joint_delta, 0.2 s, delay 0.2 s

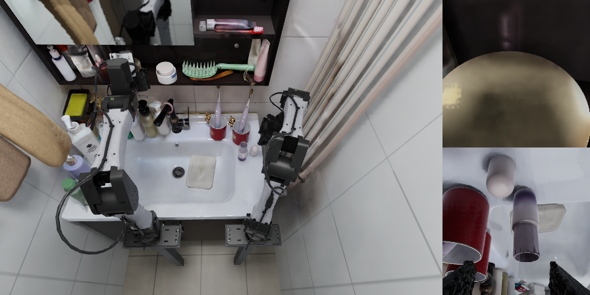R joints -20 109 99 -85 -25 79, 345 -234 157, 8 43 -90, -98 17 0, 57. L joints 5 87 87 -19 -6 -2, 480 246 363, 93 17 -32, 18 -98 0, 72. Camera -191 -49 917, 54 -3 -84, -2 -100 2

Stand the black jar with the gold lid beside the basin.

R500500500500500500501 L498483496494499499459
